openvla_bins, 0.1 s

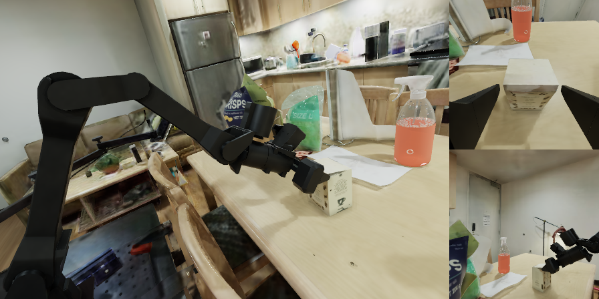R 209 48 521, 91 23 36, 28 30 -91, 86. Camera 408, -23 -90 -38

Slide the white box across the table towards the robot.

130 129 129 128 128 128 255
